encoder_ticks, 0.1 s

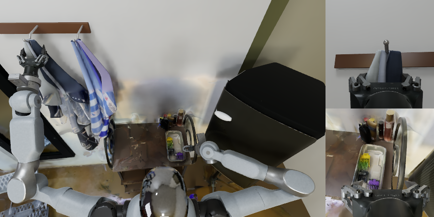R joints -107 -21 75 137 148 -28 56, 410 -212 228, 53 10 -84, 18 -98 -1, 102. L joints 141 15 -146 -72 -77 22 -3, 652 601 801, 93 13 34, 14 -99 0, 78. Camera -112 21 1235, 65 -4 -76, -3 -100 3
834,1809,2903,3606,3735,1728,2683,102,3656,2218,387,1225,1167,2299,2010,78

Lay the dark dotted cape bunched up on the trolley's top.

834,1809,2903,3606,3735,1728,2683,102,3630,2241,384,1252,1183,2320,2022,38
